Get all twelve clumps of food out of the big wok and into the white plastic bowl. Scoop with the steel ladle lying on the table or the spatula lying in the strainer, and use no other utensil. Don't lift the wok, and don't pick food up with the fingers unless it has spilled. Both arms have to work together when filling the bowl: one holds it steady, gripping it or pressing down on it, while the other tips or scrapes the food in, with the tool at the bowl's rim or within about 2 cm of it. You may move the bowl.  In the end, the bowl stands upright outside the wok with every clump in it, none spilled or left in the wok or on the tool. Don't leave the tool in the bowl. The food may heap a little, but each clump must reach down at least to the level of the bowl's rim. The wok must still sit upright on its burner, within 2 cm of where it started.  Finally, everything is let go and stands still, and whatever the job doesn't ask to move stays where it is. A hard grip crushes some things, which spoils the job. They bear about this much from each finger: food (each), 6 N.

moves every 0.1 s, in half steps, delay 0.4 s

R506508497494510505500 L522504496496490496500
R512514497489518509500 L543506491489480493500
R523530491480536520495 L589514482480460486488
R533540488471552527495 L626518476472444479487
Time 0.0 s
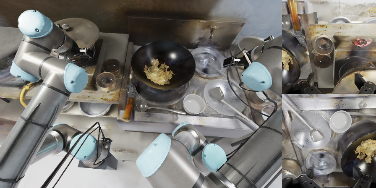C559 R609631371506588547400501510087 L427634387504588547400500509088

R543554485462568536491 L669524467463426474476
R551562484456580541491 L703530459454412469477
R554568482451588546490 L726532453450402465474
R556572482449592548491 L740534449446396464478
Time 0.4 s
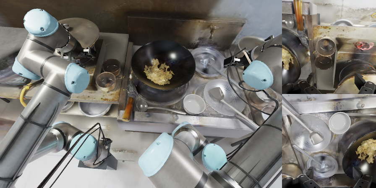C559 R610633371506590543401498517087 L432635386503590544400503501088

R556572480447594548490 L746536447445392462476
R556574480447594550491 L748538446445390462479
R558576479449596550490 L746544449447388458478
R560578481451596552492 L746550453451388455481
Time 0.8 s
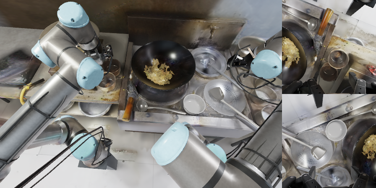C559 R616641369500597526413487548079 L455638382503596528407513466066

R560586481458600553490 L741558457456388451483
R563592483464602552491 L735566460462388448486
R564602483476604553489 L725578463468388445488
R565608485483606550491 L720586466474388443491
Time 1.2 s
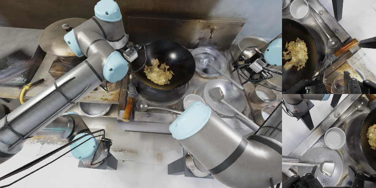C559 R623650367486599507442486580070 L484643376512599509435515426045

R565620485495610549489 L708594471481388442493
R567626487503612546491 L700602474487386439495
R569630486511612543490 L691608479493386438500
R569632486515614541491 L683612480499386438500
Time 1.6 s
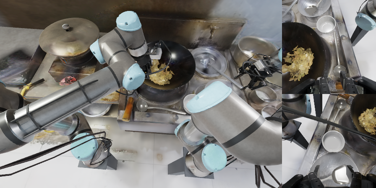C559 R630661365466594502482491598062 L513651372530595504479511403030

R571634486516614538490 L675614483501386437500
R571634486518614536492 L671616483503386439500
R567626489518606534491 L656628489504396443500
R563618489518600532493 L642642494504406449500
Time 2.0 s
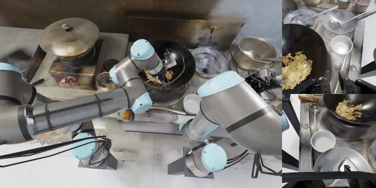C559 R638676363453586521530493595052 L538663369547586518528505404024

R551598490515582527494 L615656501506426459500
R541578491512566521500 L592666510505444469500
R527552493508544515500 L566650513504462477500
R518532496505528509500 L548630513502474486500
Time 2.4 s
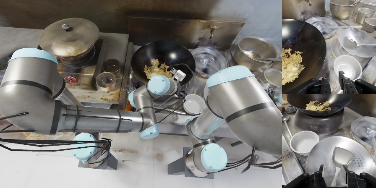C559 R646692361457576548571495571044 L559678368552573543569494428024

R510518497503516506500 L529590509501484490500
R506508499500508502500 L519556506501490494500
R502504500 L510530503500494496500
L506516501
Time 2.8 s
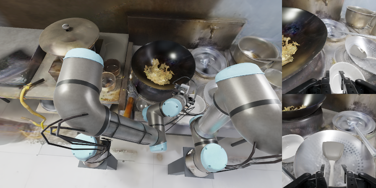C559 R652702360467570564588499547039 L571696369549565558584484448024

L504506500
L502504500
hold
hold
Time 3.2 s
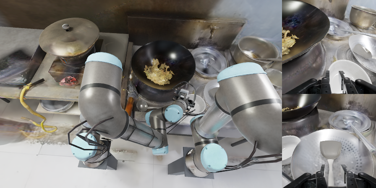C559 R653703360469569565591500542039 L574705370547563561586482452024

hold
hold
hold
R498526498 L505514509
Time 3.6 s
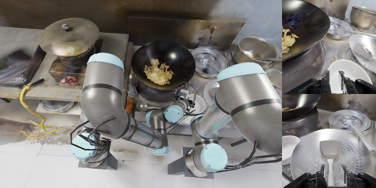C559 R653703360469569565591500542039 L574706370547563561586481453024

R498554496 L508530519
R497578494 L516556534
R497594494 L521576546
R498594496 L523584546
R498590496 L525586540
R498566498 L521578530
R498544498 L518570520
R498526500 L511550513
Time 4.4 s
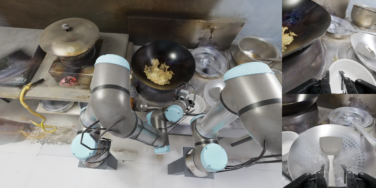C559 R652711360469569565591500542039 L576711373548563561586481453024

R500514500 L507534507
R500508500500502500461 L502518504502500500477
R500504500500502500461 L500510502502500500477
R500500500500502500461 L500504502500500500477
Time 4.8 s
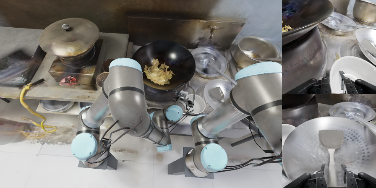C559 R652719360469569565591500542039 L579720377548563561586481453024

hold
R500498500500500500473 L500502500500500500489
R500498500500500500484 L500502500500500500493
R500498500500500500484 L500502500500500502493
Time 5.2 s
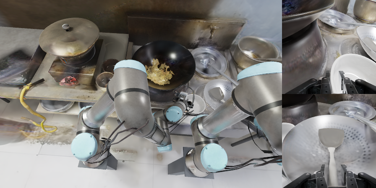C559 R652721360470569565591500542033 L579723378548563561586481453018

R500498500500500500484 L500500500500500502493
hold
hold
hold
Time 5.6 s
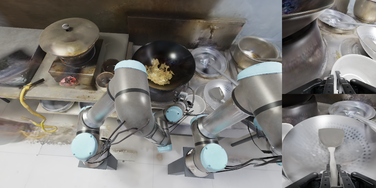C559 R652721360470569566591500542016 L580724378548563561586481452007

hold
hold
hold
hold
hold
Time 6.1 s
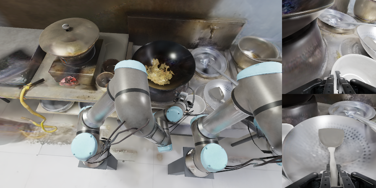C559 R652721360470569566591500542016 L580724378547563561586482453007

R500476500 L496476498
R500450500498500498490 L492452499
R500406500494500497490 L488406497
R498372502491500495490 L484366498
R498344502487498495490 L486330498
R496326502487498495490 L488308497
R495316509485496494490 L484292500
R492308515485494492490 L480282502
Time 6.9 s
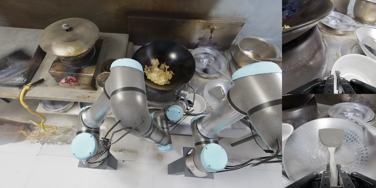C559 R653715360470570565591500541016 L579719378547563561586482453007

R485312546484484484490 L439298517498496500493
R476316575481472478490 L401314533498492502493
R463340623483456470490 L351362551497488506493
R454360662482442464490 L314406563497484508493
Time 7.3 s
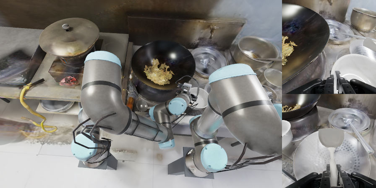C559 R653696360472574561591500542016 L577698378547564561586483453007

R441384692483432460490 L287446572497482510493
R431400711483428458490 L271472576497482510493
R422412720485426455490 L263486579495482511493
R412418725485426455490 L259492579495480511493
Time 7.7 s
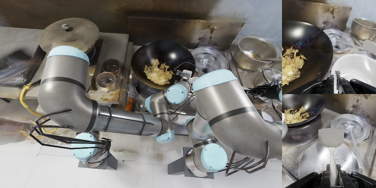C559 R651674368472580553586496552016 L567676381544565562588483455007

R397426719485426457490 L257496579495480511493
R387432712483426458490 L257496579495480511493
R365442694483428458490 L257496579495480511493
R347450678481428456490 L257498579495480513493
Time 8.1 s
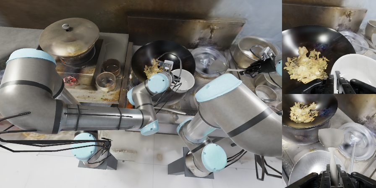C559 R644661392473589538565487575016 L541671390536567564592487462007

R327464650481430456490 L257498579497480512493
R311474626481432456490 L257498579497480512493
R297488595481434458490 L264506568494482519493
R289498574481438458490 L269514558490484523493
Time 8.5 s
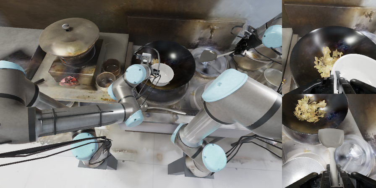C559 R631653417480595525537484592016 L512670401528570566595491470007

R293506553483442460490 L296536531486488538493
R297510541484446464490 L322554506481492550493
R328512529487456469490 L362556489479494551493
R355512520489464475490 L393554482481496548493
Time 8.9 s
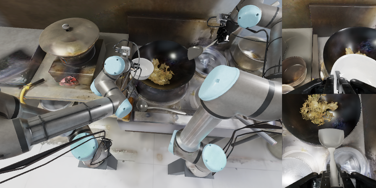C559 R610649434493599513507488599016 L483670410518573566597496478007

R403510513492476483490 L432538483486498536493
R438506507495486489490 L458522489492500523494
R466504504497492494490 L477510492495500513494
R484502502 L490504497
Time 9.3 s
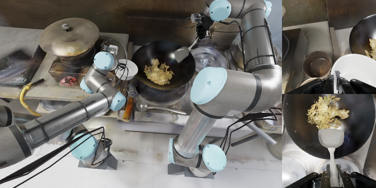C559 R586650439506600506483495598016 L461676412501579561598513482007

R492502501 L496500498
R496502500
hold
hold
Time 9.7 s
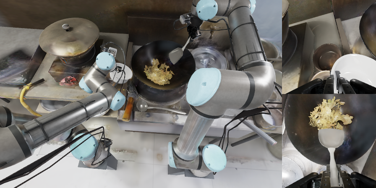C559 R577651441511599504475499597016 L454680411491581557595523482007

hold
hold
hold
hold
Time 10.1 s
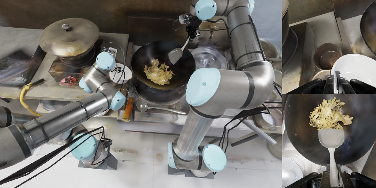C559 R576651441511599504474499597016 L454680411490582557595524481007

R496504515506490499490 L502506520500506504494
R491510529512480499490 L504510540499514508494
R480518559526462497490 L507516564500520514494
R471526582536444496490 L509522580498526516494
R463530601546430495490 L510524589498528518494
R456536614554418494490 L511526595498530520494
R456552614554418494490 L511526597498530520494
R458566611552420494490 L511526597498532520494
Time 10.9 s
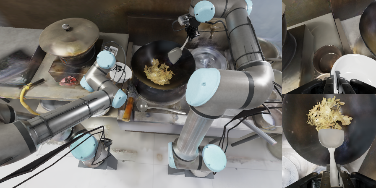C559 R575652444511599510467495594016 L455680415491581558594527477007

R470586588540442496490 L519526584498526518494
R481606566528462495490 L528526571498522518494
R485606544514476498490 L538524550500516514494
R485600528504486504490 L544522533499510512494
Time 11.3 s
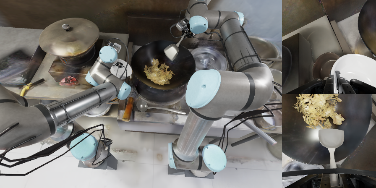C559 R570657457506594532439478576016 L456683426492581558588534466007

R477596511493484513490 L547520521499506510494
R470594497486478522490 L548518513499502508494
R476594499478476535490 L537514508
R486596504469474546490 L525510503
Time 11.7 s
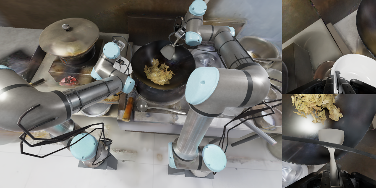C559 R567668466500589545425470559016 L459686435492581559581540457007

R491592505459482547490 L514506500
R493584507449490546490 L506504499
R481572488450500536490 L504504500
R468562469451506530490 L502504500
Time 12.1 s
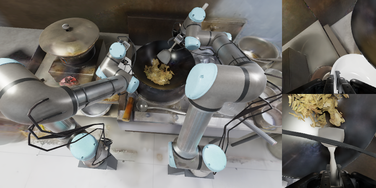C559 R564680467489591540423467555017 L464687437490580559579542456007

R467562459453510531490 L500504500
R473564455456514537490
R476566444460520539490
R477564436464526540490
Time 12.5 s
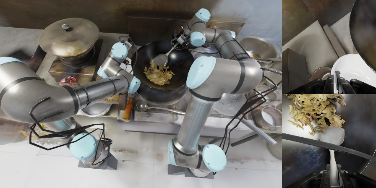C559 R563690467471593522427463557017 L466688437489580559579543456007

R472552425462532534490
R464540415459536529490
R462526410458542523490
R461512406460546519490
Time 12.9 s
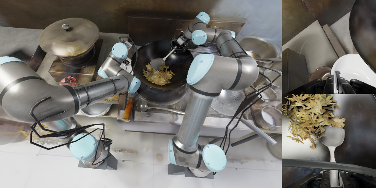C559 R559698462458591507435465567017 L466688437489580558579543456007

R463506401460550519490
R463502401458554519490
R466498409460552519490
R467496419462548518490
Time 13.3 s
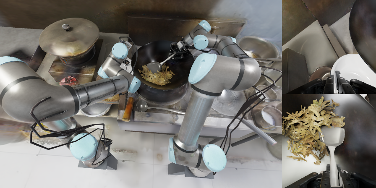C559 R555704452447585499450470581017 L466688437489580558579543456007

R475496442471534513490
R484496464481522508490
R490496479491512505490
R495498489494506503490
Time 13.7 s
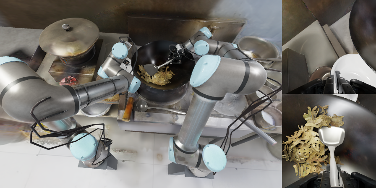C559 R551704441441580497471482594016 L466688437489580558579543456007

R497498494
hold
hold
hold
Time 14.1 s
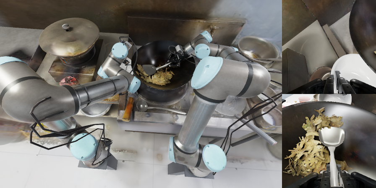C559 R548704436437578496482490598016 L466688437489580558579543456007

hold
hold
hold
R487494495502500502490 L501500490500498500494
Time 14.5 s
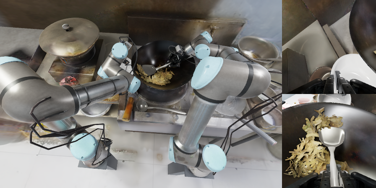C559 R548704435436577496483491598016 L466688437489580558579543456007

R475488489503502506490 L500500480500494500494
R460482480499502512490 L499500470498492500494
R445478476494504517490 L498500466498490500494
R453482479494502515490 L499500472498492500494
R466486484493502511490 L498500480500494500494
R479492490495500507490 L499500488
R487496495 L499500494
R494498497
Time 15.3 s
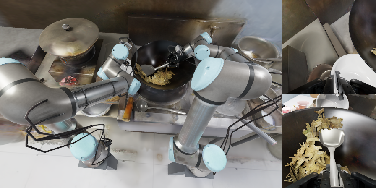C559 R544702433433574497485491598016 L465688434487581558580542458007

R496500498
hold
hold
hold
